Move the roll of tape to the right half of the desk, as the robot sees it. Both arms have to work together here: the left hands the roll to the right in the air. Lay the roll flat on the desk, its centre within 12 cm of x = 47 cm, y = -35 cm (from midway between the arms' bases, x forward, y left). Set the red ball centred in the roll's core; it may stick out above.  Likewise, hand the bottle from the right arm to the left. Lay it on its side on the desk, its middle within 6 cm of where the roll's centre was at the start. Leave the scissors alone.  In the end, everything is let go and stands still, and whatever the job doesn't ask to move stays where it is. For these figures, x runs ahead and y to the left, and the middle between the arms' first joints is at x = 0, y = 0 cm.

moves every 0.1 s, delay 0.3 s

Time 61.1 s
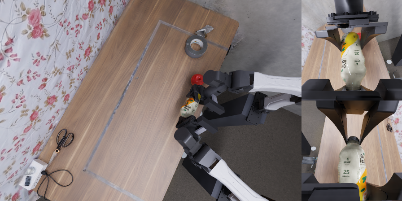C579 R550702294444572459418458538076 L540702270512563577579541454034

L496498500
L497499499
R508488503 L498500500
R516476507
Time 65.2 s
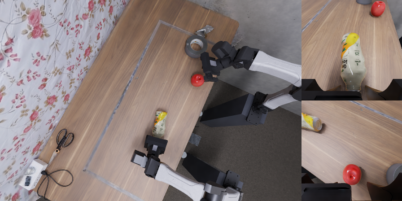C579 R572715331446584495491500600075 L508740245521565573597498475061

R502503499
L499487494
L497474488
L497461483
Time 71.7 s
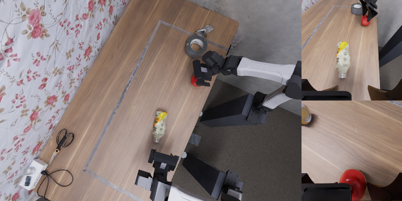C579 R569733330448585495492501600069 L515714230520565573597498475074

R500500500500500500495
R500500500500500500495
R500500500500500500495
R500500500500500500495
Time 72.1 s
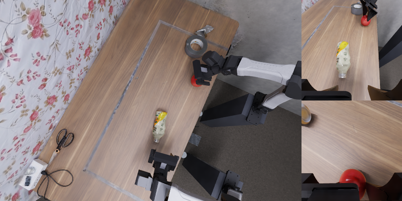C579 R569733330448585495492501600064 L515714230520565573597498475074

R500499500500500500507
hold
hold
hold
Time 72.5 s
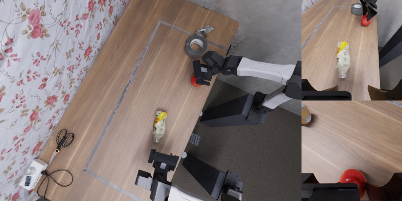C579 R569733330448585495492501600064 L515714230520565573597498475074

R501491500
R501482500
R507469501
R514455502
R515444519501504503500
R516437534502508505500
R512442546502511507500
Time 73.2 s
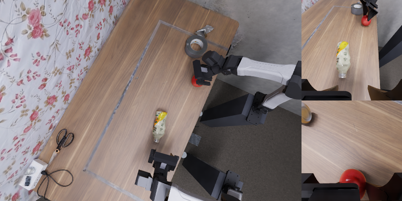C579 R570731329450586494492502600064 L515714230520565573597498475074

R511452547501511506500
R509461540500510505500
R506473523499506503500
R505483525497506502500
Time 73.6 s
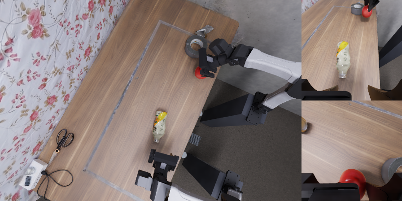C579 R572717343445584503505499600064 L515714230520565573597498475074

R506489529496508501500
R506488539496511501500
R505487531497509502500
R505488531497510502500
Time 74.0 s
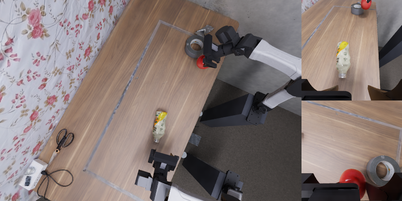C579 R573712352444582509512497599064 L515714230520565573597498475074

R505492533497510501500
R505495539497512500500
R507496533498511499500
R509497528498510498500
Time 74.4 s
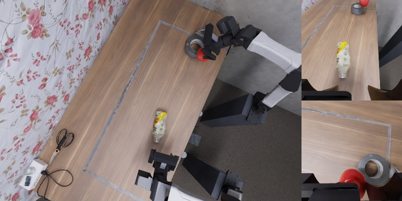C579 R573710365444581515524499597064 L515714230520565573597498475074

R508496523498509498500
R507495523498508499500
R509496522499508499500
R511496519499507499500
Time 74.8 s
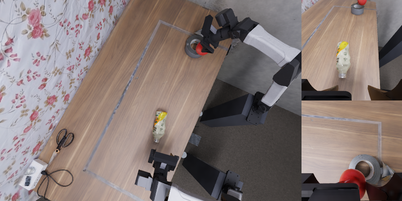C579 R573712373446582518531500595064 L515714230520565573597498475074

R510496516499506499500
R508495515499505499500
R507494514499505499500
R508494514499505499500
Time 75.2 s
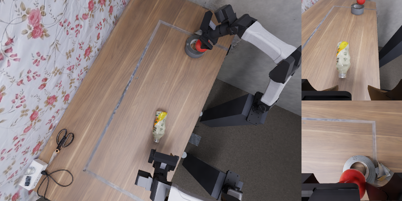C579 R574713378447582521537500593064 L515714230520565573597498475074

R509495513499505499500
R509495511499504499500
R509495508499504499500
R509494506499503499500
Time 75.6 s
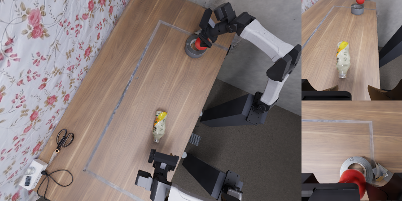C579 R573713381448582522539500592064 L515714230520565573597498475074

R508493505
R508493505
R508493505
R507494504
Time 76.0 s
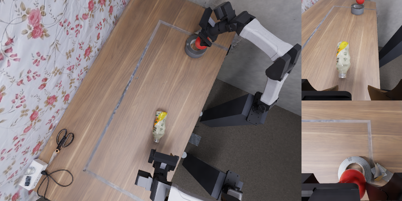C579 R574713382449583523540500592064 L515714230520565573597498475074

R505497502
R502499500
hold
hold
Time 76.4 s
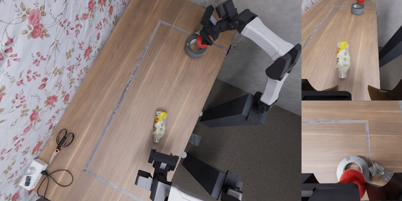C579 R576712383449583524542500591064 L515714230520565573597498475074

hold
hold
hold
hold
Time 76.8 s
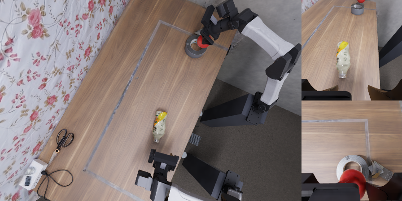C579 R576712383450583523542500591064 L515714230520565573597498475074

R487506507500500499500
R477513513499500497500
R478513512499500497500
R487519502498499497500
R496521492497499497500
R498522492498499498500
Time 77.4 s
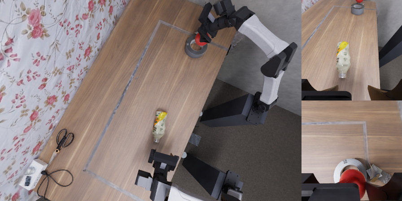C579 R571715389451583524543499590064 L515714230520565573597498475074

R498527493
R496521495
R494514499
R493512500503499502500
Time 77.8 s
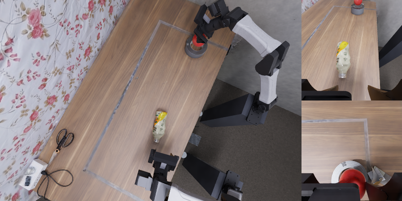C579 R571721388454586521543502590064 L515714230520565573597498475074

R494514500503499501500
R497511500
R498509500
R498508500503499501500
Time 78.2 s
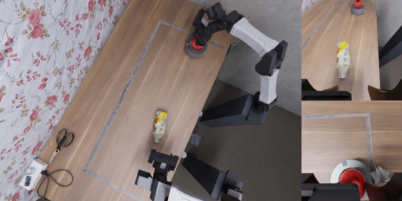C579 R570725387453586520543502590064 L515714230520565573597498475074

R498510500
R499510500
R498506500
R498504500
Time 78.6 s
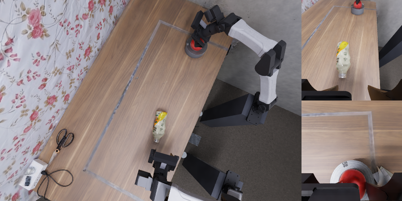C579 R570727387453586520543502590064 L515714230520565573597498475074

R498502500
hold
hold
hold
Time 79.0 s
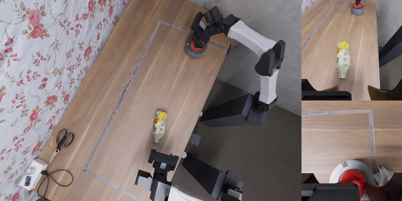C579 R570729387453586520543502590064 L515714230520565573597498475074

hold
R500497501
R500496501
R500494501
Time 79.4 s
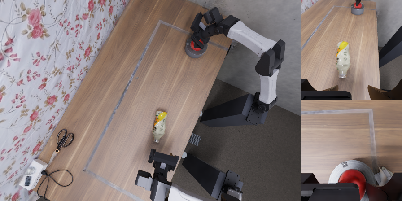C579 R570730387453586521543502590064 L515714230520565573597498475074

R500493501
R500493501
R500493501
R499493501501499501514
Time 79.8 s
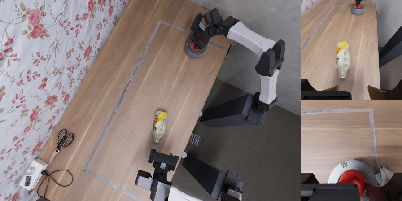C579 R570731387453586521543502590064 L515714230520565573597498475074

R500493501501499501511
R499494501501499501508
R499495500
hold
hold
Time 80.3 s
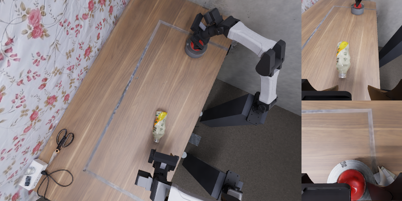C579 R570729387453585523543500590075 L515714230520565573597498475074

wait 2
R499494499
R499487499
R499478499
R500473497
R505472493
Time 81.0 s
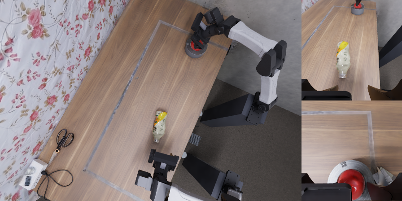C579 R570728388453585523543499590074 L515714230520565573597498475074

R512474488497500500500
R526470480497500502500
R537462475499499506500
R546457473500499509500
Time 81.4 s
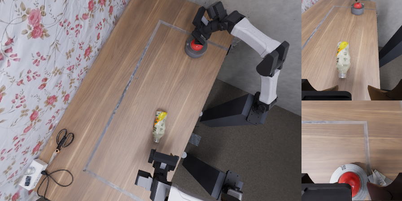C579 R569719389450583526543497590074 L515714230520565573597498475074

R546456479502500511500
R527473490502499509500
R509492496500498506500
R496509499498497503500
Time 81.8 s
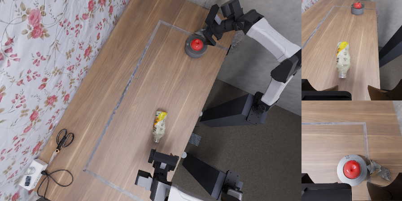C579 R583703381445579528544498590074 L515714230520565573597498475074

R496519498495498500500
R496519497495498499500
R496517498496498500500
R497517498496499499500
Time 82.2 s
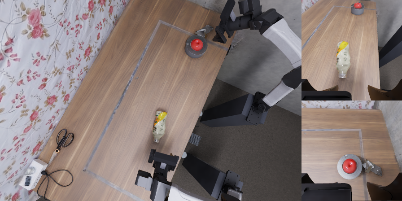C579 R586697380441575531544497590074 L515714230520565573597498475074

R498515499496499499500
R498510501
R499506501
hold
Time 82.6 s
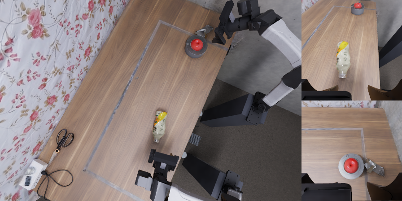C579 R585700380441575529543500590074 L515714230520565573597498475074

hold
hold
R500498501
hold
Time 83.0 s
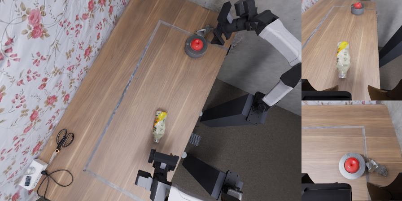C579 R585701380441576527542501591074 L515714230520565573597498475074

hold
hold
hold
hold
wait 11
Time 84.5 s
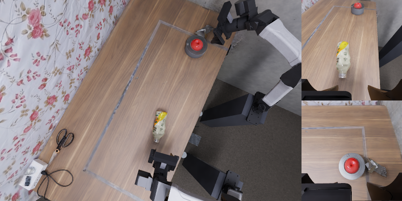C579 R585701380441576527542501591074 L515714230520565573597498475074

done
